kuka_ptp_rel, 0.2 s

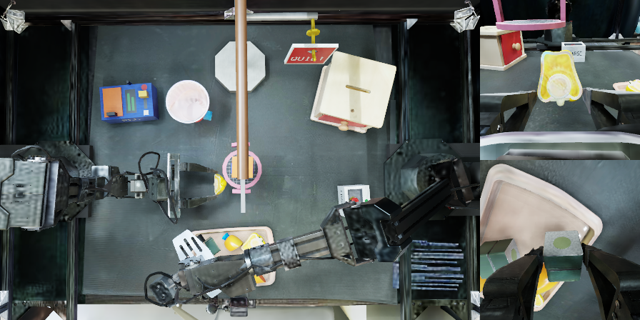R joints 16 50 -46 1 81 -16, -175 85 56, -4 6 -100, 83 55 0, 37. L joints -4 26 63 -4 -83 2, -8 62 75, 0 -99 -11, -100 0 -1, 48. Camera 19 -3 861, 4 0 -100, 0 -100 0

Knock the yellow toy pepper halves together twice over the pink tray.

R: PTP_REL {A1 0.00, A2 0.70, A3 0.13, A4 -0.10, A5 -0.96, A6 0.00}
R: GRIP(0.0)
L: GRIP(5.2)
